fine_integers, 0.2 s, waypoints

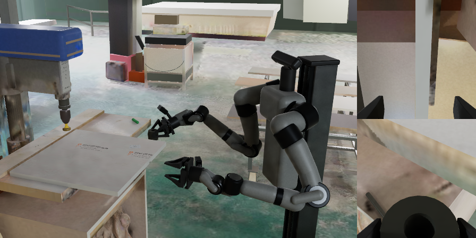R 504 -381 -29, 92 10 -37, 10 -100 -2, 52. L 537 90 16, 82 -57 -1, 0 1 -100, 49. Base. Camera 834 1438 718, -23 -91 -34, -97 24 0
50397,-38100,-2872,-25452,-1116,-17194,5182,53678,9023,1636,-8628,16428,-16302,4890,0,0,0

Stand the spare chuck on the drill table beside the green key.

50388,-39030,764,-25384,-1161,-17119,1067,53694,9046,1616,-8627,16430,-16297,4954,-1,0,2
